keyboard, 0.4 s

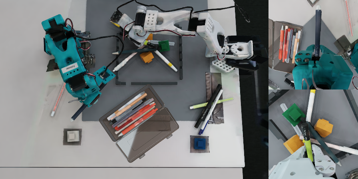R -20 822 276, -1 100 0, -55 0 -84, 12. L -143 754 92, 0 100 -7, -76 4 65, 11. Camera 863, -4 99 16, 100 4 0

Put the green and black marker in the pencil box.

R> d1 r13 l1 x12 L> d52 s12 k1 e6 l2 x11
